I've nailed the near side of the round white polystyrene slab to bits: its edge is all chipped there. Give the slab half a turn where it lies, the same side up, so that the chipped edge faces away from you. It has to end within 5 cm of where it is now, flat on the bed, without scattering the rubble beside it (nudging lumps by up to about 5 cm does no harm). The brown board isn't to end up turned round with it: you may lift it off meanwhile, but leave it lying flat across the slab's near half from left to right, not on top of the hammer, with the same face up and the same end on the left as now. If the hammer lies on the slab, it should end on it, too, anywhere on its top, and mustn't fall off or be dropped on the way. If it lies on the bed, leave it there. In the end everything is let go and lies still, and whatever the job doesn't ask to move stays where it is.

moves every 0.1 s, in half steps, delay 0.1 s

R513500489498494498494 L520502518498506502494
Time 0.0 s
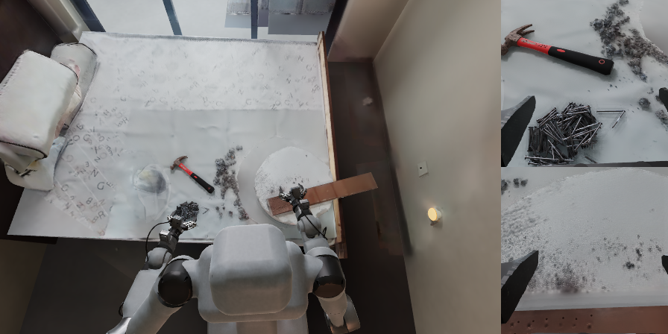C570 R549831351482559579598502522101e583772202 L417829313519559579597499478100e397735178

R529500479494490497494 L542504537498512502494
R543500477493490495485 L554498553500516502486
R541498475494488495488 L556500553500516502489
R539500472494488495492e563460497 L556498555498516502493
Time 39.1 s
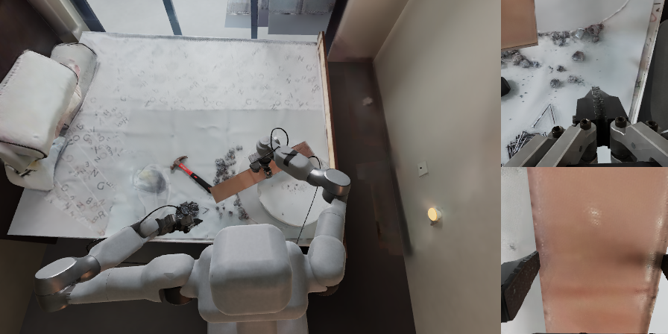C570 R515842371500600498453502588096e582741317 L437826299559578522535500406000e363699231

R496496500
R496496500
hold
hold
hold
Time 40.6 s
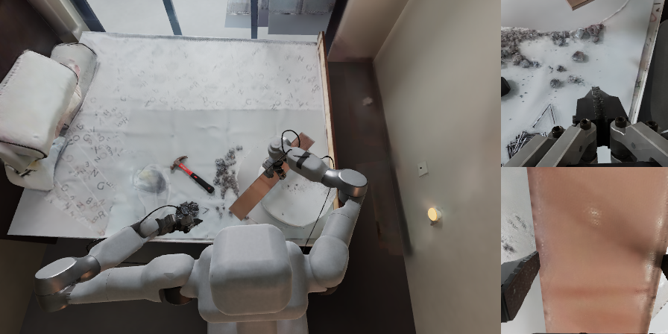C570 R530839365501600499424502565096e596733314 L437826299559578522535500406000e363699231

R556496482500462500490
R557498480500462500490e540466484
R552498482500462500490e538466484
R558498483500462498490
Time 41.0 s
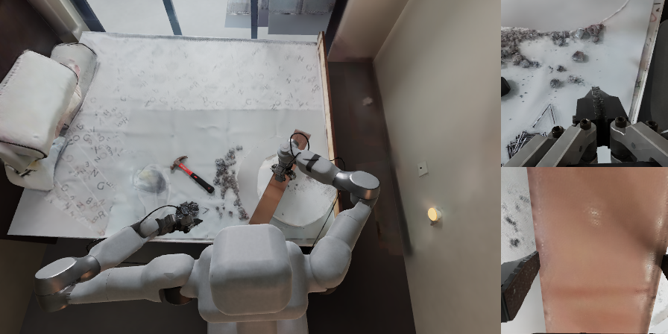C570 R540839362501600499410501544096e604728311 L437826299559578522535500406000e363699231

R556500482500462500490
R555500480500462500490
R554500482500462500490
R554500486498462500490
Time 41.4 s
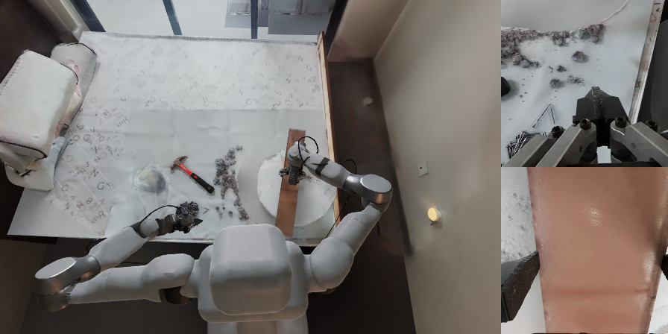C570 R553838358501600500401501513096e612723305 L437826299559578522535500406000e363699231

R555502490498462500490
R555502494500464500490
R553500496500464500490e499408522
R552498500498462498490
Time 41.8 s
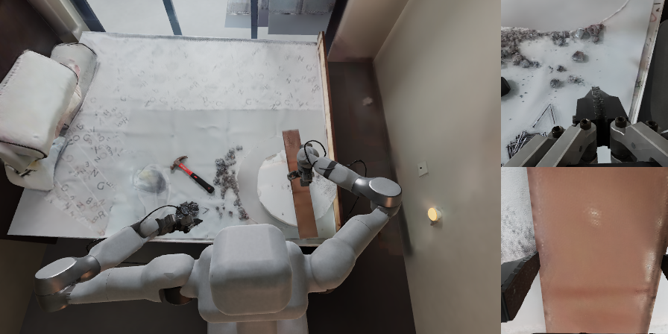C570 R563839357500600500401500486096e617717302 L437826299558578522535500406000e363699231

R565496510501462494490
R569498512501462494490
R564500503498464496490e484446514
R558500501498464496490e489458507
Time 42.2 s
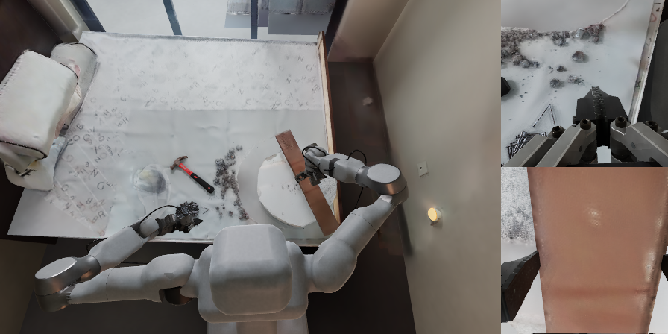C570 R574838358500600500409501458096e614700308 L437826299558578522535500406000e363699231

R553500498500464498490
R547500491500464498490
R544500481500464498490e492460503
R537500472498464500490e483454508
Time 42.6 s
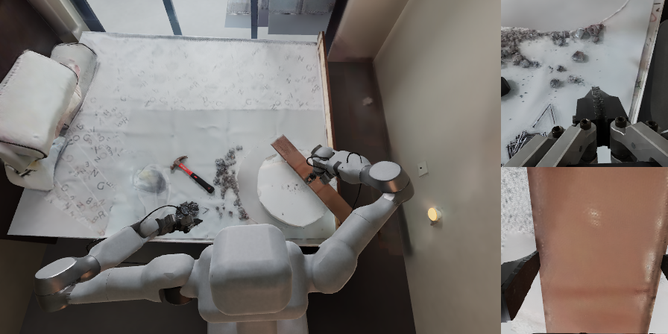C570 R583838358501600501424502435096e613693308 L437826299558578522535500406000e363699231

R540500464498462498490
R539500462498462498490
R529502455498464498490
R527502459500464498490e494470499
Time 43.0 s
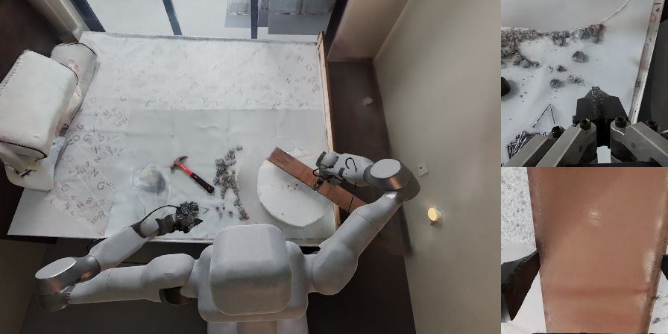C570 R590838351501600502445502416096e612686308 L437826299558578522535500406000e363699231

R520506462498464500490e490474503
R524506467496462498490
R519508476498462498490
R514510482500464500490
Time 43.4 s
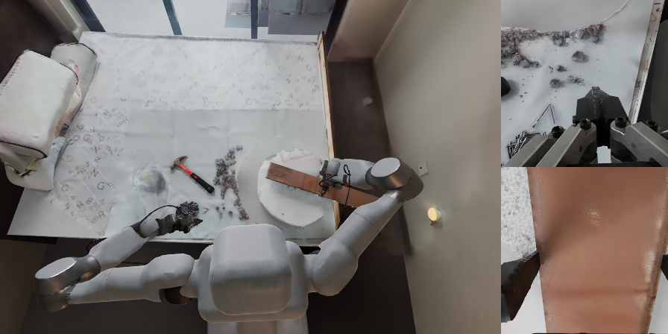C570 R594839345501600502471502404096e611682308 L437826299558578522535500406000e363699231

R510514485498464500490
R509516489498462498490
R505516494500462498490
R506518497500464498490
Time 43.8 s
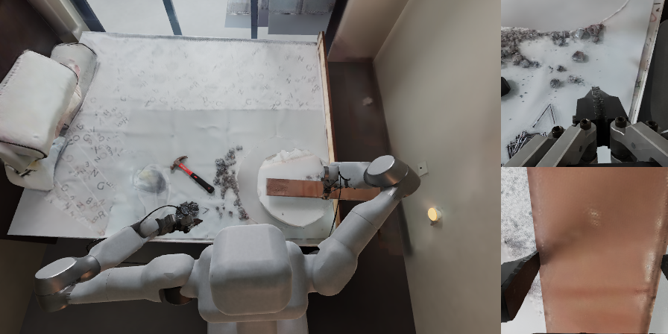C570 R595841343500600502495502400096e609681309 L437826299558578522535500406000e363699231

R506518497498464498490
R508518499498464498490
R508526501500480498490
R508534499
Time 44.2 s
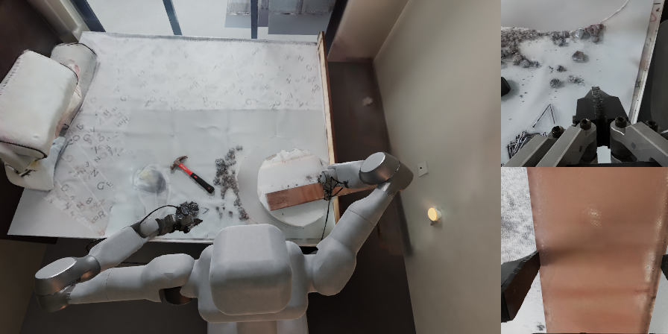C570 R595845343500600502523502403096e605683313 L437826299558578522535500406000e363699231

R504530496
R502524502
R502512504500498500514
R502506502500498500506
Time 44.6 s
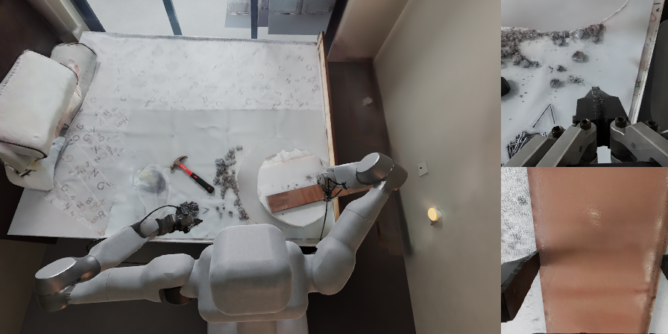C570 R596850343500600502524501403096e604687315 L437826299558578522535500406000e363699231

hold
hold
hold
hold
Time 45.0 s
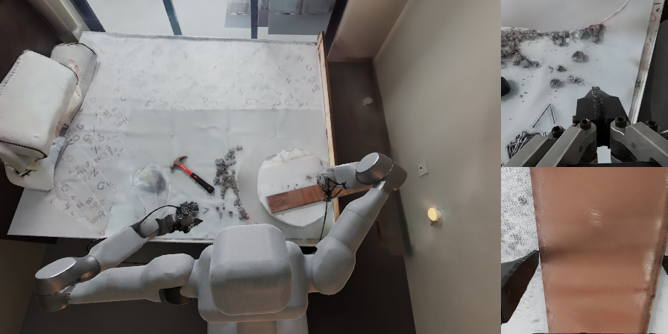C570 R596851343500600502525502403100e604686314 L437826299558578522535500406000e363699231

hold
R500478500
R500456500
R502430500
R504416496
R502424498
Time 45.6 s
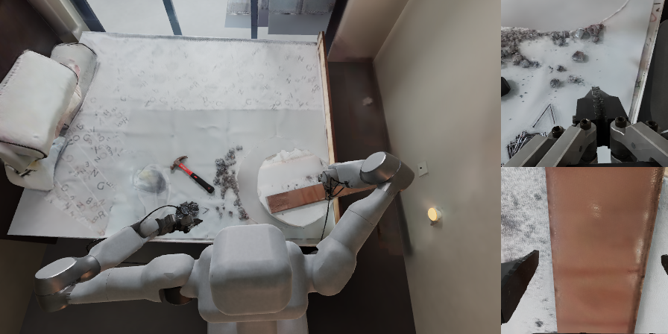C570 R596840343500600502525502403100e605679312 L437826299558578522535500406000e363699231

R502440498
R502468496
R502490496e514496487
R503500492e513504491
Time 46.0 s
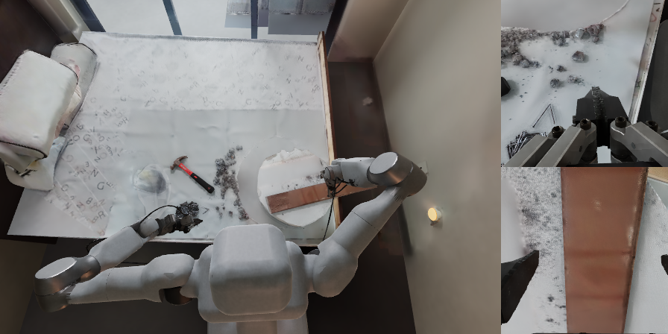C570 R595831344500600502525502403100e606671307 L437826299558578522535500406000e363699231

hold
hold
hold
hold
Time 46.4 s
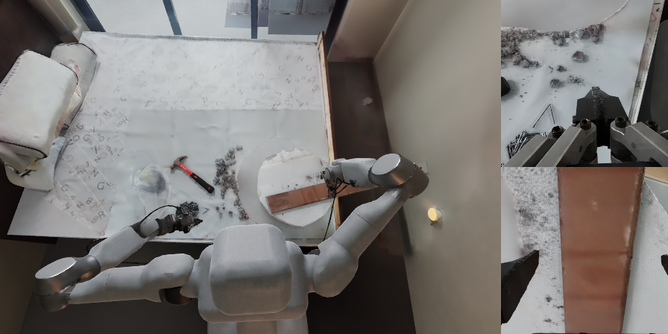C570 R596831343500600502525502403100e607671306 L437826299558578522535500406000e363699231

hold
hold
hold
hold
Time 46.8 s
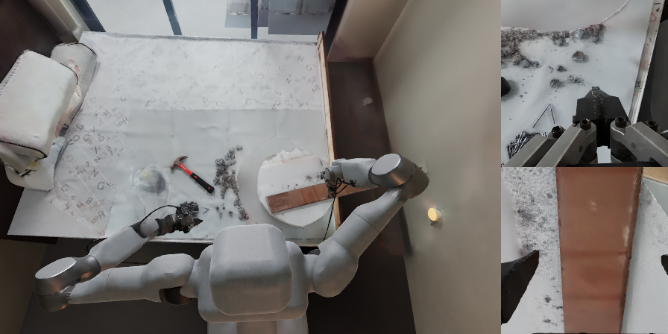C570 R596831343500600502525502403100e607671306 L437826299558578522535500406000e363699231

hold
hold
hold
hold
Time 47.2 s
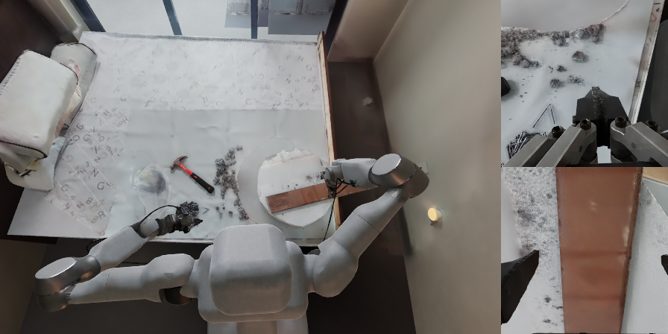C570 R596831343500600502525502403100e608671306 L437826299558578522535500406000e363699231

hold
hold
hold
hold
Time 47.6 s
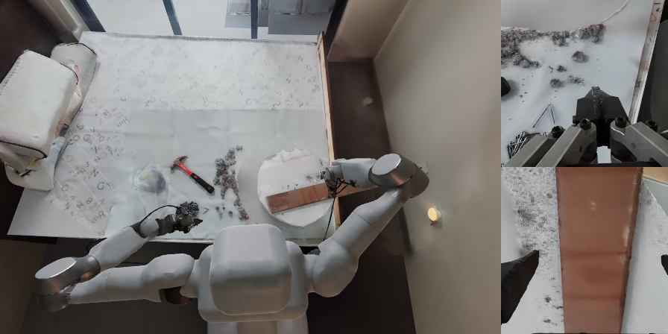C570 R596831343500600502525502403100e608671306 L437826299558578522535500406000e363699231

done
